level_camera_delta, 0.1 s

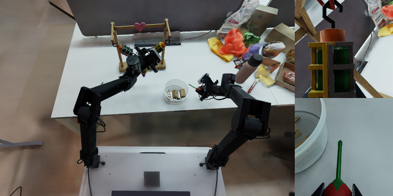R 305 801 500, -53 69 50, 70 2 71, 30. L 33 608 627, 61 -2 80, 63 62 -46, 38. Camera 865, -1 87 48, 100 1 0

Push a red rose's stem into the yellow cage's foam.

R497473509503493519498 L500500500500500500462
